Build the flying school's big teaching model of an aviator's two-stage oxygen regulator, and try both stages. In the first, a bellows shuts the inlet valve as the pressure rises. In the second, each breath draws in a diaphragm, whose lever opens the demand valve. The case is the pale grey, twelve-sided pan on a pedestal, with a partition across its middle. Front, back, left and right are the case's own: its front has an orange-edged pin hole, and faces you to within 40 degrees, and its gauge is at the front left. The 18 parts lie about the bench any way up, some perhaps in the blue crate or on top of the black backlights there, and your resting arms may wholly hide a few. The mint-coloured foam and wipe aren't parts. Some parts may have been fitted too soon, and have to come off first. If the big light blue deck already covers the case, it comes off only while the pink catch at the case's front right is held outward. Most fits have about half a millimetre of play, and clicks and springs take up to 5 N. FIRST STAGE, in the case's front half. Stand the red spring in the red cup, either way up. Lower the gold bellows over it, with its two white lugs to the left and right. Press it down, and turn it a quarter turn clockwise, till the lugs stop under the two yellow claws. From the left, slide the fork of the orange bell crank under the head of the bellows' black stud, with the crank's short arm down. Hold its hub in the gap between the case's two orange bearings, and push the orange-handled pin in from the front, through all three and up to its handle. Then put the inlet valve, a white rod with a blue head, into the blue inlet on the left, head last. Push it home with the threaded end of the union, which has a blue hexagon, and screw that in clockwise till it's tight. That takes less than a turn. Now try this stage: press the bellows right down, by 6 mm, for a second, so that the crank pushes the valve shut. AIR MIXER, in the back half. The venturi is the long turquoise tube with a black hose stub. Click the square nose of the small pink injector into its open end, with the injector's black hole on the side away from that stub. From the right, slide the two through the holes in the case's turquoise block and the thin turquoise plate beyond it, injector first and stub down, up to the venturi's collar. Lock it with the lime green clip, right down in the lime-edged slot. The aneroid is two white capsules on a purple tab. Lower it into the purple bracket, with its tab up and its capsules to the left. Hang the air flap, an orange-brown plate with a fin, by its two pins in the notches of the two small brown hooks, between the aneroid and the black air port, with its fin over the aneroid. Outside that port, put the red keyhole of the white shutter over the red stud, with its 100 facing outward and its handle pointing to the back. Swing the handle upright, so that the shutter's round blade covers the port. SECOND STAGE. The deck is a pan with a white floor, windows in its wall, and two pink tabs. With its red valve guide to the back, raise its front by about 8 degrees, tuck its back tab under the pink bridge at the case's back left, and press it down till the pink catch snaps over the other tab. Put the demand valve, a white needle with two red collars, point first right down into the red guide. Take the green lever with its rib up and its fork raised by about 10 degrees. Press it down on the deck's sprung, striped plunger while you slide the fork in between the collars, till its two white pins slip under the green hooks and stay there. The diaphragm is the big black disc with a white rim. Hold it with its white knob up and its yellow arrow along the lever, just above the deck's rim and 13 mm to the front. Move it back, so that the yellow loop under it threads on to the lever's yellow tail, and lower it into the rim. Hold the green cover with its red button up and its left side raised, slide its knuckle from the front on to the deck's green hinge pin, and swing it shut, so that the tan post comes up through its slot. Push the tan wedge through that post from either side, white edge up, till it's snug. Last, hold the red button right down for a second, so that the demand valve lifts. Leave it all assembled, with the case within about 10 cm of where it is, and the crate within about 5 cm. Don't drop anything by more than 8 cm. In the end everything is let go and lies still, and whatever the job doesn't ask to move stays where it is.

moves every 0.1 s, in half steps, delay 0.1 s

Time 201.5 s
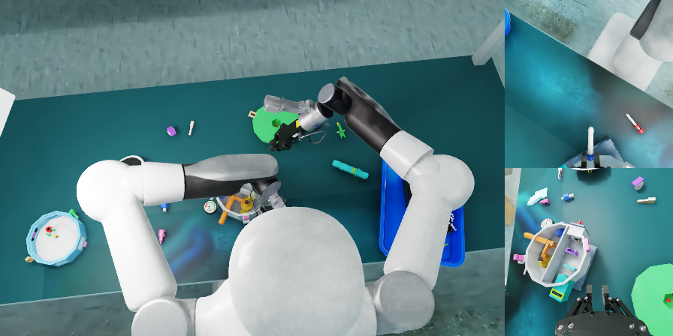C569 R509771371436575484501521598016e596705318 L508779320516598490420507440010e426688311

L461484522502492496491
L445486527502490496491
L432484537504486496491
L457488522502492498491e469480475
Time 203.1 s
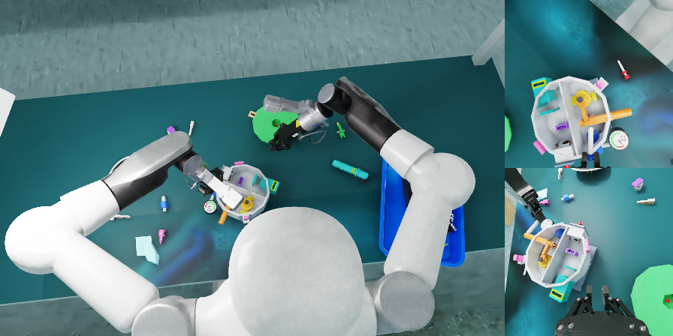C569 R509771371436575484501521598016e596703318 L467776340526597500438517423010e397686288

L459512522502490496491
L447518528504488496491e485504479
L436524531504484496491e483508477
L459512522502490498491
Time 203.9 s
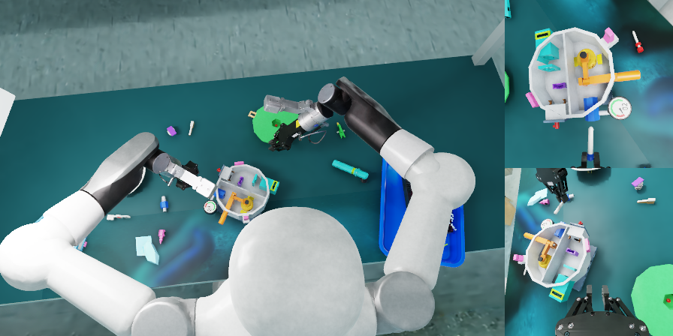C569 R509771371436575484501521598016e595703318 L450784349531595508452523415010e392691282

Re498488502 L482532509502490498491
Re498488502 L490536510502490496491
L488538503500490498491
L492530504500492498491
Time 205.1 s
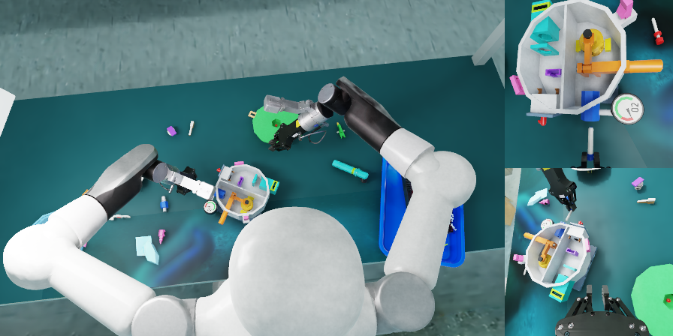C569 R509771371436575484501522598016e595701319 L447797350533593513463526411010e392696282

L506500498
L502496504
L500496506
L500496504
L500496504
L500498504
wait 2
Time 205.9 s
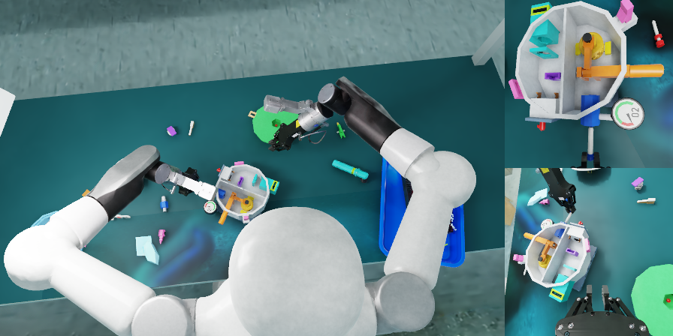C569 R509771371436575484501521598016e595701319 L449798350534593513463526411010e391697282

hold
L504496498502498504491
L506494496504496506491
L512496493
L512500493
L510500494
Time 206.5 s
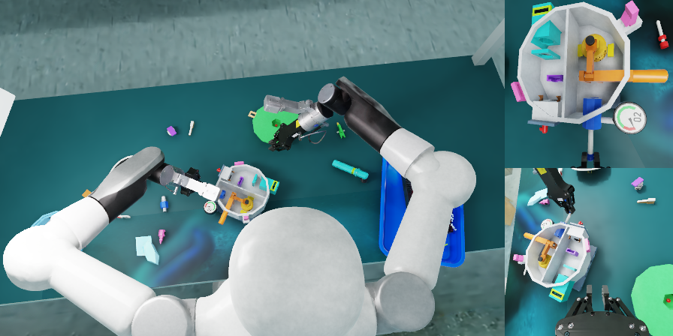C569 R509771371436575484501521598016e595701319 L450797349531594515464526411010e391697282

L512500493
L514500493
L512500495
L512500493
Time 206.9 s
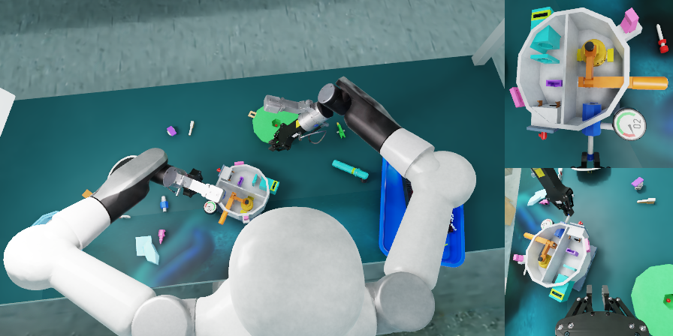C569 R509771371436575484501521598016e595701319 L452797348531594515464526411010e391697282

L514502493
L512502493
L512502493
L514500491
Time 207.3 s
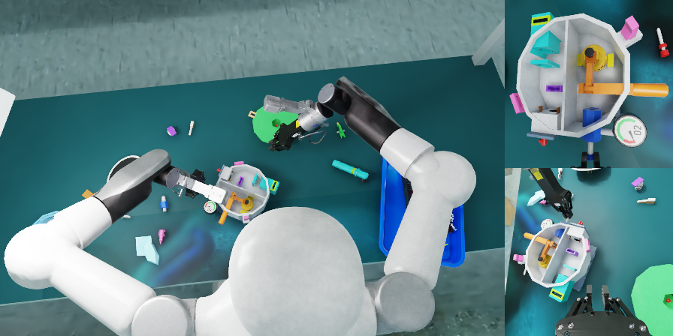C569 R509771371436575484501521598016e595701319 L454797348531594515464526411010e392696283

L512500493
L512502493
L512502493
L514502493
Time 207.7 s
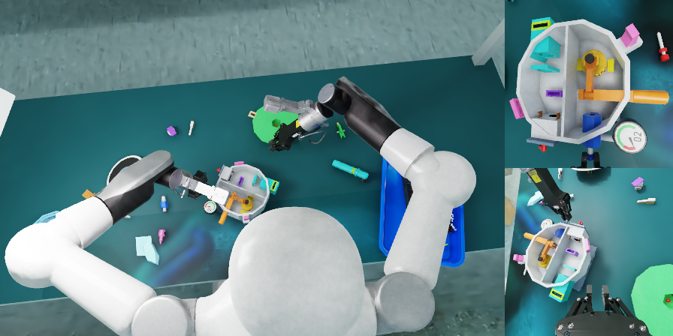C569 R509771371436575484501521598016e595701319 L456797347531594515464526411010e392697283

L512500493
L508502494
L504502496
hold
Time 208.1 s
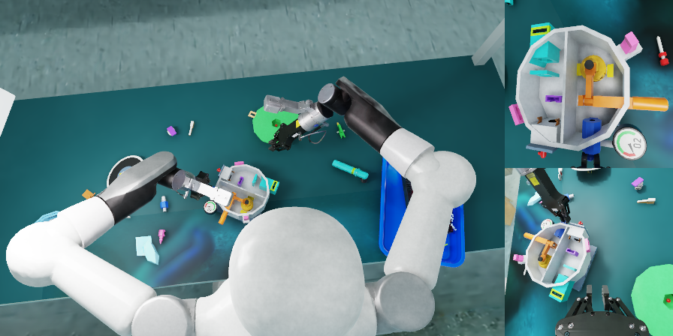C569 R509771371436575484501521598016e595701319 L458797346531594515463526411010e392697284

hold
L500500498500500500514
L500500498500500500510
L500500498500500500507
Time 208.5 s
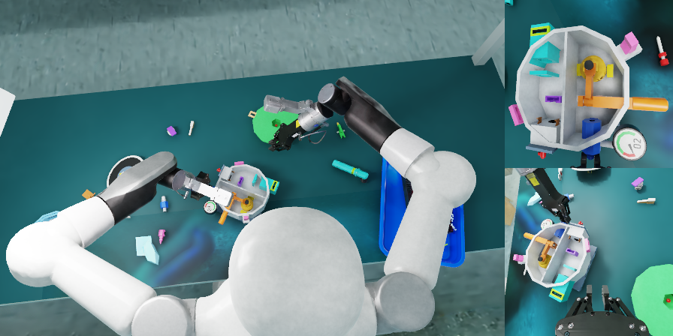C569 R509771371436575484501521598016e595701319 L458797346531594515463526411015e392697284

hold
hold
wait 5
L494482498
L488462493
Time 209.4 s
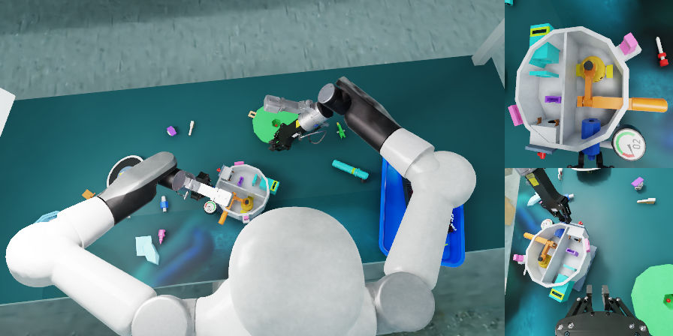C569 R509771371436575484501521598016e595701319 L458796346531594515463526411019e392696283

L484440493500498500500
L486428497500494500500
L484454499498480498525
L480486497498466496525
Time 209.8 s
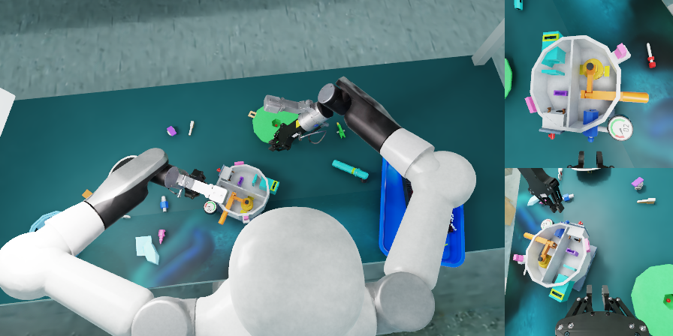C569 R509771371436575484501521598016e595701319 L454785344530594516468525409023e389693277

L478504493496462494516
L478506491496464494500
L478508491496464496500
L478508491494464496500
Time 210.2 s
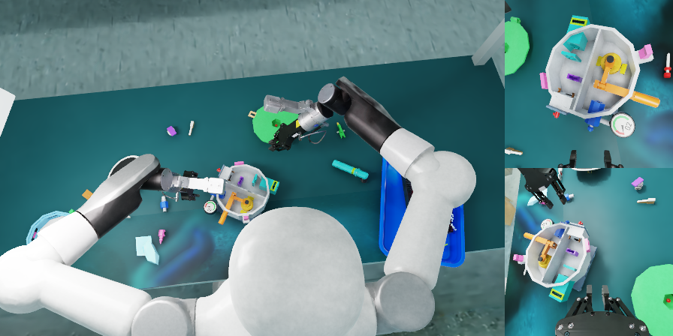C569 R509771371436575484501521598016e595701319 L450785343528594522495524403043e386695272

L478508491494464496500e489522473
L478508491496462496500e489522473
L480510489496462494500
L478510489496464494500
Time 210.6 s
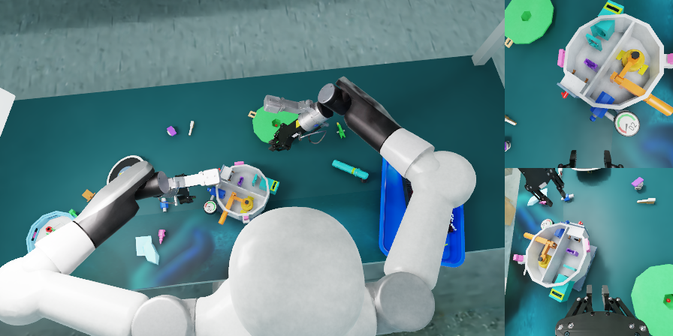C569 R509771371436575484501521598016e595701319 L445787342524594526523521405043e384698267

L478510491494464496500
L478510491494464496500
L480508493496464496500
L478510491496464496500
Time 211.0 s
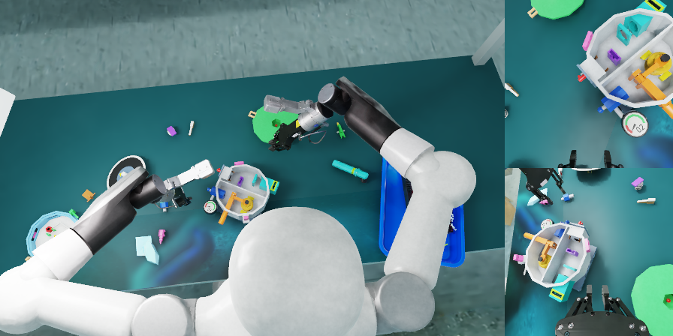C569 R509771371436575484501521598016e595701319 L440789341519594529549517414043e383700263

L478510489496464496500
L476510489494462496500
L478508491494464496500
L478508493496464496500
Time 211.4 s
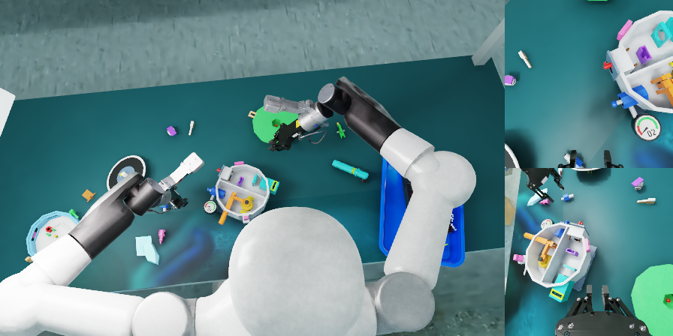C569 R509771371436575484501521598016e595701319 L435790339513594531571513431043e382701260

L476510491496462496500
L476510491496464496500
L478508493496464496500
L478508493496464496500
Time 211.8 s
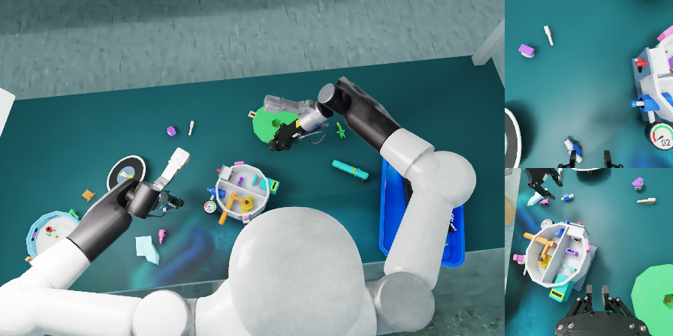C569 R509771371436575484501521598016e595701319 L430792337507595531588509453043e382703258

L476510493496464496500
L476510493496462496500
L476508495496462496500
L476508495496462496500
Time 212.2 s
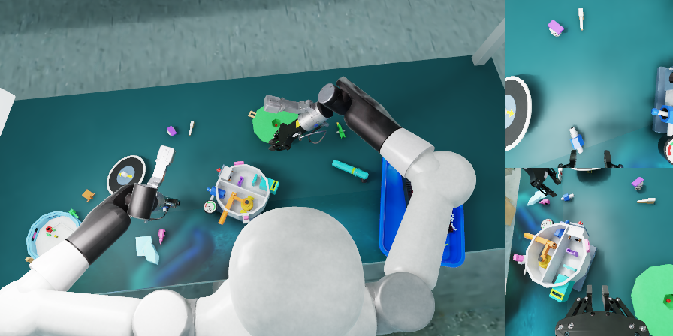C569 R509771371436575484501521598016e595701319 L426794336502595530598505479043e382703257

L474512495496462496500
L474514493496464496500
L476526493496466496500
L482532495496472496500
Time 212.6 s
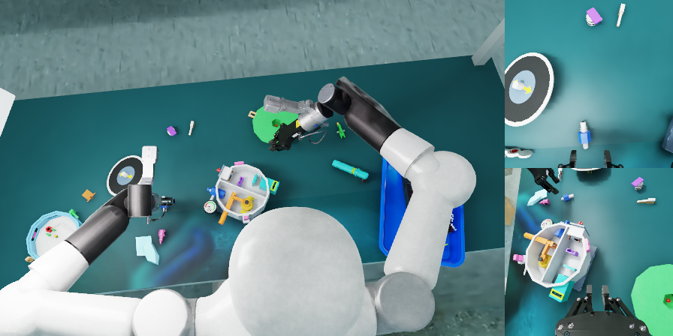C569 R509771371436575484501521598016e595701319 L421796335497596528600501506044e382703257

L488528495496482498500
L494524498498492500500
L498522500
L502520500
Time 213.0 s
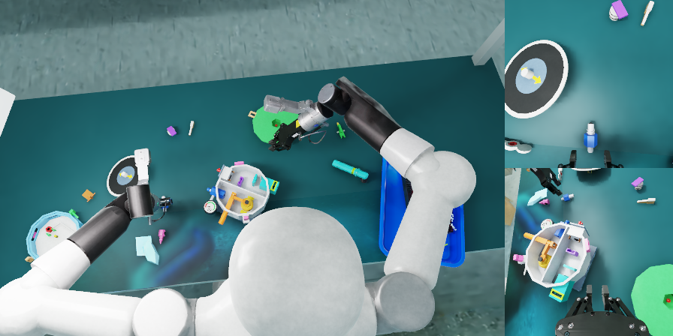C569 R509771371436575484501521598016e595701319 L419801335495596526598501517043e382704259

L502518500
L500518500
L500518502
L500518502
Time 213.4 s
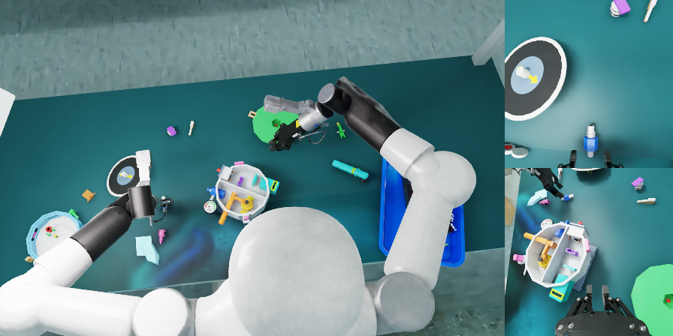C569 R509771371436575484501521598016e595701319 L418804335495597526598501517043e383705260

L502512500e502512500
L502506498e500510496
hold
hold
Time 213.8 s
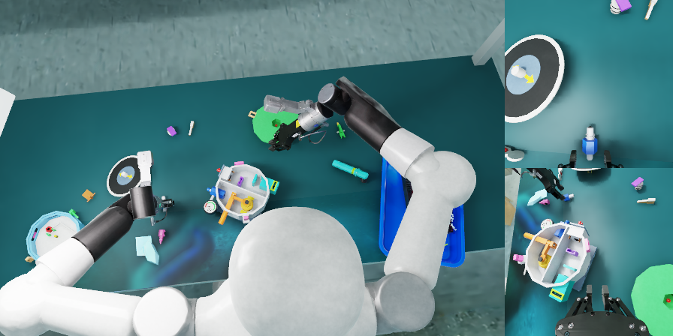C569 R509771371436575484501521598016e595701319 L419806335495597525599500517044e383707260

hold
hold
L498512502
L500520506498502498500
L504524504
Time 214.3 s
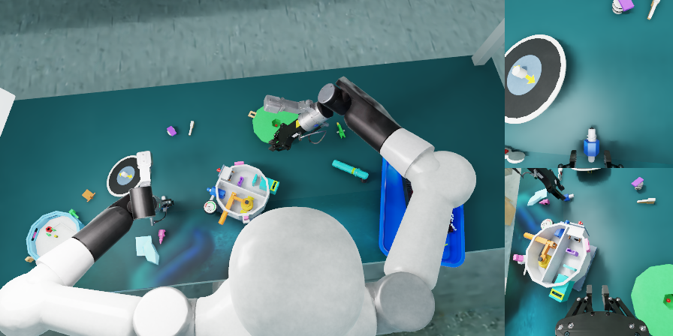C569 R509771371436575484501521598016e595701319 L418807336495597525598500517044e383707261

L502518502
L502516500
L502514502
L504516500
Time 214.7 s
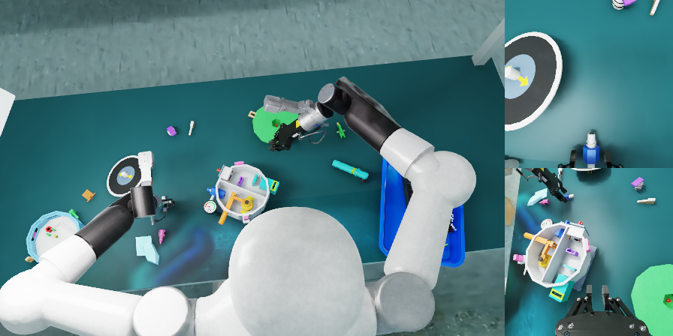C569 R509771371436575484501521598016e595701319 L418810336496597525599500517043e384708263

L504516502
L502514502
L502508500498500500460
L502504498498500500460
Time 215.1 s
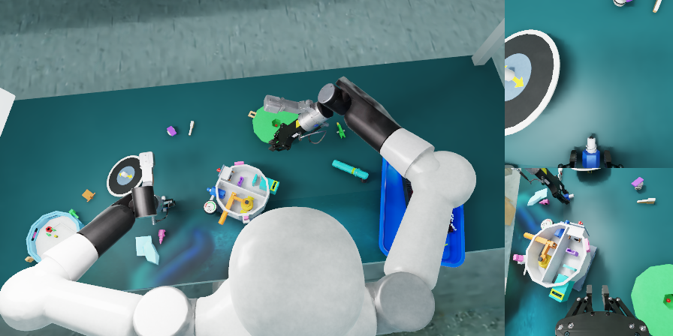C569 R509771371436575484501521598016e595701319 L418813337496597525599500517037e384709264

L502502498500500500470
L502502498500500500475
L502502498500500500475
L502502496500500500475
